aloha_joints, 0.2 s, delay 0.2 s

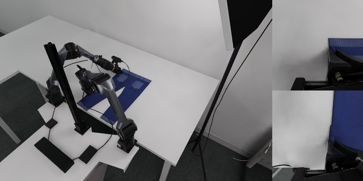R joints 74 125 -95 -10 53 89, 152 148 17, 15 12 -98, -15 -98 -14, 12. L joints -30 120 -70 74 20 -96, 466 114 15, 66 0 -75, -2 -100 -1, 12. Camera -423 -622 1002, 58 37 -73, 55 -83 1
[-0.532, 2.097, -1.218, 1.298, 0.356, -1.676, 0.12, 1.291, 2.184, -1.657, -0.170, 0.930, 1.550, 0.12]

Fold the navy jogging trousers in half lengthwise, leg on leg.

[-0.556, 2.073, -1.254, 1.182, 0.415, -1.546, 0.00, 1.284, 2.145, -1.641, -0.162, 0.959, 1.521, 0.00]
